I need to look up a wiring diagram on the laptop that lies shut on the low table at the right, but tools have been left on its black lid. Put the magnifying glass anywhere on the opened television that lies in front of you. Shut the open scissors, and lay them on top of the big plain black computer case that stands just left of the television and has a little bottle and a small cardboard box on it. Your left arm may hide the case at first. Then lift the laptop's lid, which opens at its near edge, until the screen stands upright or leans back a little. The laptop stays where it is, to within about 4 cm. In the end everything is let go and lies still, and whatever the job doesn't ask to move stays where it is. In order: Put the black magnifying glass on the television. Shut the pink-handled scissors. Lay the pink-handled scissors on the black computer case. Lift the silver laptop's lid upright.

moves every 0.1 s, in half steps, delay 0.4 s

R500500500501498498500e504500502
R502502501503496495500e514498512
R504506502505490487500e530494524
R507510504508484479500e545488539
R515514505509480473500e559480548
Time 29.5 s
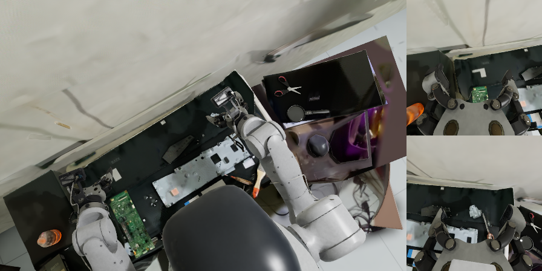C577 R511776338449557565579499562121e585766240 L404770279468559574592500540121e461762168

R525518508509478469500e568472557
R535522511512478463500e574460562
R548528515513478457500e580448567
R561530517511476452500e581436570
R578528524510478449500e579424569
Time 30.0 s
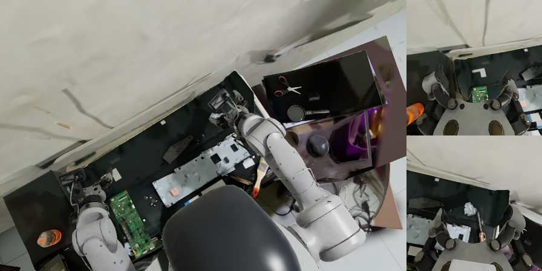C577 R513778338450560563571487569121e592764246 L404770279468559574592500540121e461762168

R595524530509480446500e575414565
R609520533508482444500e570402560
R620510538507488445500e562396554
R628502540506490447500e555392546
R631490542508492448500e546392537
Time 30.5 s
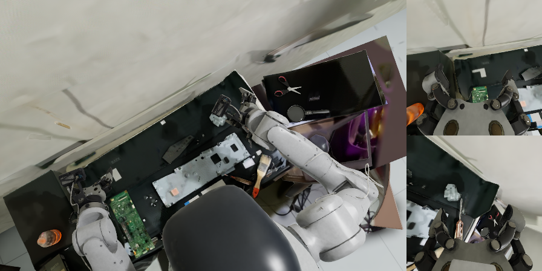C577 R527784342462571559546459579121e611750262 L404770279468559574592500540121e461762168

R628482540506496452500e536396527
R621474535505498455500e528404521
R609468533506500462500e520416514
R590470525505502469500e513430509
R568476516503502477500e509448505
